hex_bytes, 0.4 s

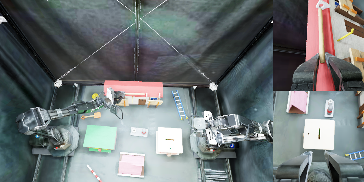R 308 897 207, -46 89 1, 1 0 100, 20. L -61 1027 475, 83 29 48, -2 87 -50, 9. Camera 1238, 2 90 43, 100 -2 0

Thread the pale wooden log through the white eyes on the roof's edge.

800800800800800800AD37F58157DC800800800FFF
